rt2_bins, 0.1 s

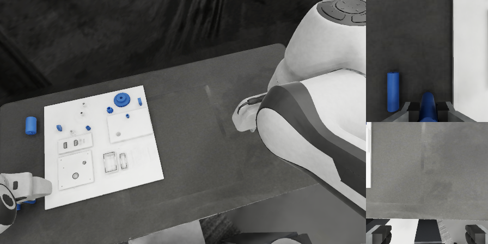R 325 -249 316, -4 -1 -100, -1 -100 1, 78. L 403 441 45, 0 0 -100, -5 -100 1, 15. Camera 167 8 790, 41 -12 -90, -30 -95 -1

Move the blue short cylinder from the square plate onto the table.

0 128 128 128 128 128 128 1 128 128 128 128 128 128 160
